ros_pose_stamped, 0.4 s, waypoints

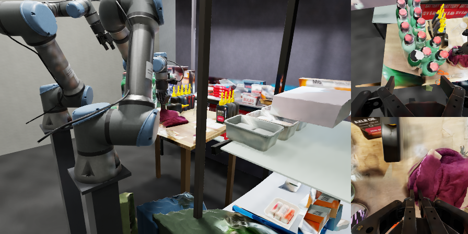R 539 53 80, 5 0 -100, -5 -100 0, 9. L 371 368 419, 47 -2 -88, 2 -100 4, 87. Camera -199 -958 405, 61 74 -30, 77 -64 0
right_pose: {position: {x: 0.5395, y: 0.0531, z: 0.0801}, orientation: {x: 0.999, y: -0.025, z: 0.024, w: 0.000}}
right_gripper: {position: 0.0087}
left_pose: {position: {x: 0.3705, y: 0.3677, z: 0.4194}, orientation: {x: 0.970, y: 0.015, z: 0.240, w: 0.015}}
left_gripper: {position: 0.0874}

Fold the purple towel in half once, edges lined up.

right_pose: {position: {x: 0.5411, y: 0.0687, z: 0.0496}, orientation: {x: 1.000, y: -0.016, z: 0.008, w: -0.001}}
right_gripper: {position: 0.0003}
